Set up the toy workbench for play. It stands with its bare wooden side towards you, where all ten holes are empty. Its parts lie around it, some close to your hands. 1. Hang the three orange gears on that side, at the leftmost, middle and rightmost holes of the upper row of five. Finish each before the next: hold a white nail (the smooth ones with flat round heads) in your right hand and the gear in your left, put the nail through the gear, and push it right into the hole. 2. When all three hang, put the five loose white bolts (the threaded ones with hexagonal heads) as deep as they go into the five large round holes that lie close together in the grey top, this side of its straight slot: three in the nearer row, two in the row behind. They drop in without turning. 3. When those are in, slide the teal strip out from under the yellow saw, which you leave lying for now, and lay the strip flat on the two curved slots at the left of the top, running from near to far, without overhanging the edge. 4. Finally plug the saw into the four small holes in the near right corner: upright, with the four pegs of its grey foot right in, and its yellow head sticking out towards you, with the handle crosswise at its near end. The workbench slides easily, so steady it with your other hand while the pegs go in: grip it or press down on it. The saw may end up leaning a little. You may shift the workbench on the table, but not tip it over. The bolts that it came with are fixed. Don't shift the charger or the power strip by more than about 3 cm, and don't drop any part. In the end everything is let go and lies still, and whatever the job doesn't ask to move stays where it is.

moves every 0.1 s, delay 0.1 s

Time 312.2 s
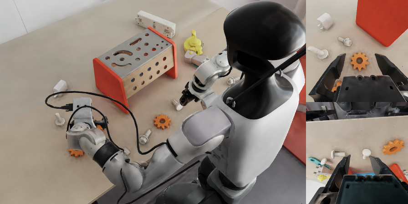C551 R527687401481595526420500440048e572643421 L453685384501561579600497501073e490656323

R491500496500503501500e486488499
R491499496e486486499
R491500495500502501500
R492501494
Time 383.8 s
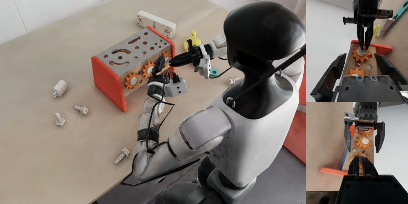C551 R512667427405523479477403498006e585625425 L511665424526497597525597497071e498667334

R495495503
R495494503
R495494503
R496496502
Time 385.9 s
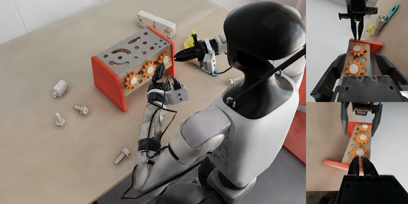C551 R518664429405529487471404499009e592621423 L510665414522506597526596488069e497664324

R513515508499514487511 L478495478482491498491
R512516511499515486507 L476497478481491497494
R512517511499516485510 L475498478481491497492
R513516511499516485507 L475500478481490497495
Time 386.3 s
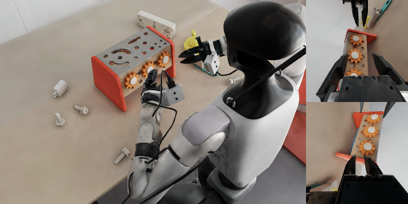C551 R522668433409542502458409503020e596618422 L503665407513526596529591471059e496659318

R515516508498516485508 L476501478480490497493
R516516506497515484505 L476502477480490497495
R519515504496515484506 L478504476479490497494
R520514502495514484500e508499497 L479506476479490497500
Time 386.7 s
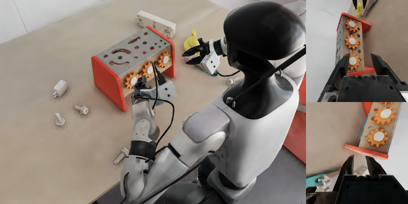C551 R527673438422559520443419515030e598616421 L494665399504550586537580452050e492651315

R522514499494514484505 L481508476479490498495
R521511497493513485500 L482509475480489498500
R522510494493513484500 L484510474480489498500
R524510494493513484500 L485511474480489498500
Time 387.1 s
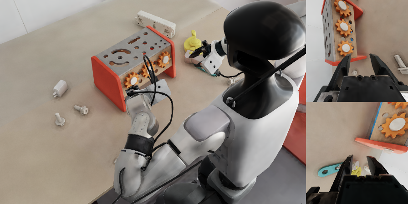C551 R535677439439574528432433531035e600614419 L489667390497570571545564438046e489645315

R525511492492512484500 L486511475479489498500
R527512491491512484500 L487513474479489498500
R528511490491512484500 L489517472478489497495
R529511489491512483500 L490519471478489497495
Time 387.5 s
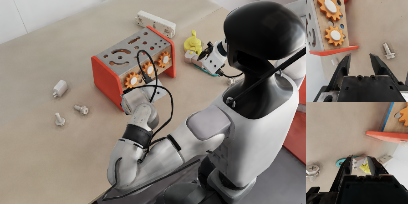C551 R544679438459586530427449546035e600612419 L486670382492585552553548430044e486638317

R529511488490512483505 L491518472478489497500
R530511488490512484505 L491519471477488497500
R530510486489512484500 L492521469477488497500
R530510485489511484500 L493523467476488497500
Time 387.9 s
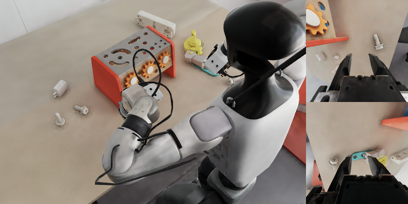C551 R554682436480595525429469563039e600611418 L484675375491595529561528426042e484633321

R528509486490510485500 L493521469478489498500
R525508487491508487500 L494518474481490499500
R521506489492507489500 L495516477484491499500
R514505492495504492500 L496510485490494500500
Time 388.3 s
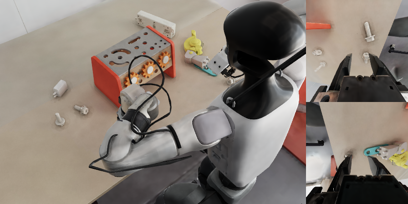C551 R562684432497599516434486573039e599611418 L484680367492599506568510428042e483632324

R511504493496503494500 L495508488492495500500
R510504495497503494500e501505502 L496507491493496500500
R511504494496503494500 L495506491493495501500
R508503496497502495500 L496506491493496501500e498494506
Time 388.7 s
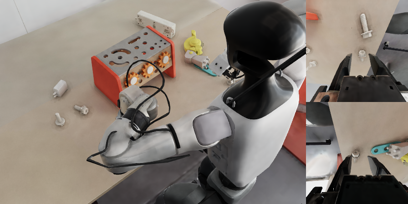C551 R566686430506599511437495577039e599611419 L483682363493600497571503430042e482631326

R507501498498501496500 L496506491493496501500e499493505
R508502497498502496500 L497508489493496499500
R507503496497501496500 L497508488493495499500
R506503497498501497500 L497505494496497500500
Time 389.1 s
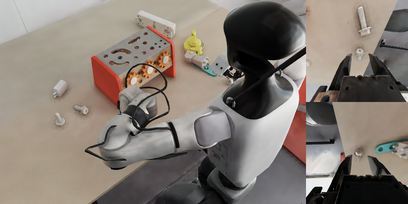C551 R568685430509599509439499579039e599612419 L483684361493599490573498432042e481630328

R504503497 L497502497
R503503497 L496501499
R502503497 L496501500
R502503497 L496501500
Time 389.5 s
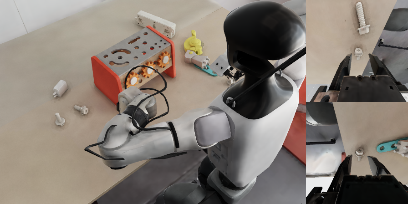C551 R569685430510599509440499580039e599612419 L483684360494599488574497433042e481630328

R502503497 L496500500
R502502497 L496500500
R502502497 L496500500
R502503497 L496500500
R502503497 L495501500
R502503497 L495501500
R502503497 L496500501
R502503497 L496500500
R500508498 L495506500
R498512500499500499500 L494512499500498502500
R496509502 L494510500
R496507503 L494509501
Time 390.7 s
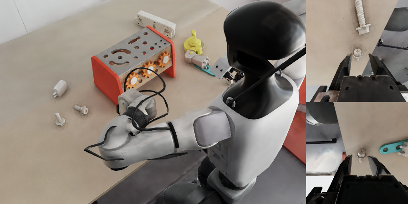C551 R569689429513599507439502579039e598613420 L483687360494599487575496434042e481632328

R498507502 L494509501
R499509501 L495510500
R499506501 L495506501
R499505501 L495506501
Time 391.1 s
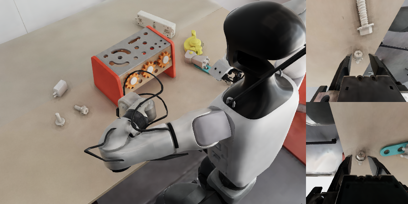C551 R569691430512599507440502580039e596614421 L483690359494599487575496434042e481633328

R499506501 L495507502
R500508501 L494508501
R499507501 L494507501
R499504501 L495504501
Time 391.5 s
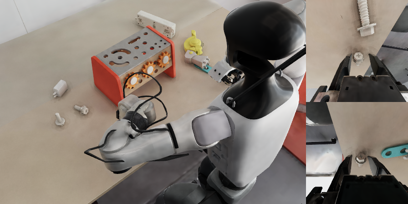C551 R569693430512599507440502580039e596615421 L482692359494599487575496434042e482635328

R499502501 L496502502
L496501502
L496501501
L495500501
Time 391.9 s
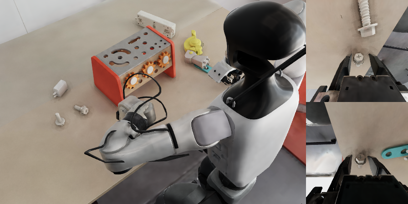C551 R569694430512599507440501580039e595616422 L482693359494599487575496434042e482635328

L495500501
L495500501
L496500500
L496500500
L496500501
L496500501
L496500501
L496500501
L494500501501499501492
L492500502501499501492
R500500500500500500469 L493500502501499501469
R500500500500500500469 L495500501500500502473
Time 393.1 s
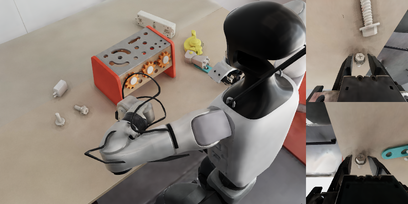C551 R569694430512599507440501580028e595616422 L481693360495599488575496434022e482635328

R500500500500500500481 L496500500500500502485
R500500500500500500486 L496500500500500502486
R500500500500500500486 L496500500500499501486
R500500500500500500486 L496500499
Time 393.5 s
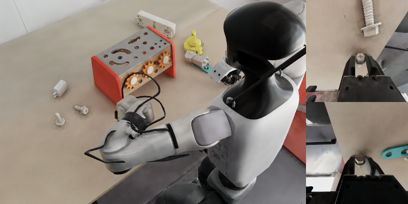C551 R569694430512599507440501580023e595616422 L481692360494599488575497434022e482635328

L496500500
L496500500
L496500500
L497500500
L497500500
L497500500
L497500500
L497500500
L497500500
L497500500
L497500500
L497500500
L498500500
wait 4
R494478501499502502490
R489457503499503504490
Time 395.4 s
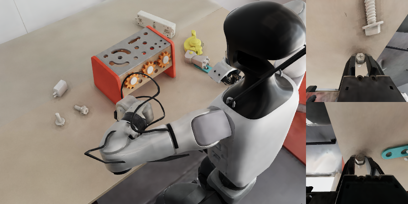C551 R568692430511599507440501580022e596614421 L481693360493599488575497434022e482635328

R474448506496507510490
R465455505493509513490
R455461509491511516490
R451461512492512518490
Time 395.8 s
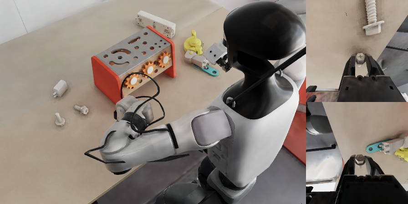C551 R558676434499600503448497586022e597609419 L480693360493599488576497435022e482635328

R448461513492512520490
R448459514493512521490
R448460513493512521490
R449460512493512520490
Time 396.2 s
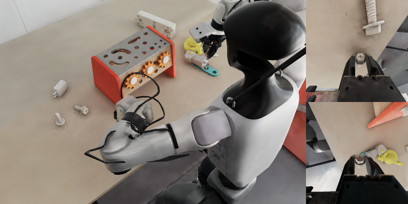C551 R541665438478597496461495592022e590608420 L480693360493599488576497435022e482635328

R450462511493513521490e480504504
R452464510493513521490e480505504
R455466508493513520490
R456467507494512520490
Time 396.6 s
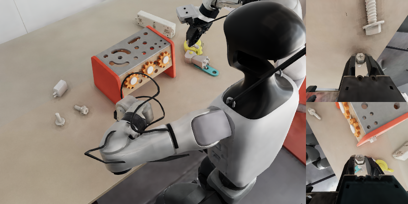C551 R524655441457590493475496597022e584610421 L480693360493599488576497435022e482635328

R469476505495509515490
R470478504495509515490
R466477504494510517490
R473481502495507513490
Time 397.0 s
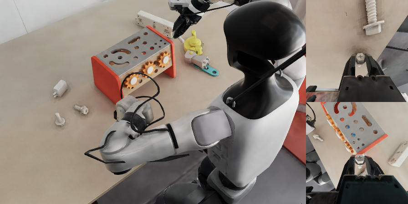C551 R513649443442581494487499599022e578611421 L480693360493599488576497435022e482635328

R473480502495508514490
R469479503495510516490
R461477501493511520490
R461476498493510520490
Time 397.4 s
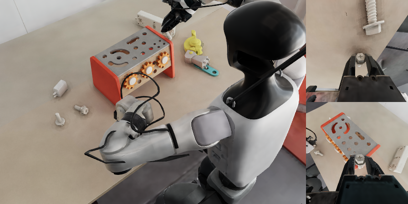C551 R502645444430571496498504600023e574613421 L480693360493599488576497435022e482635328

R473479500495508515490
R477482500496506513490
R479486500496506512490
R479488499496505512490
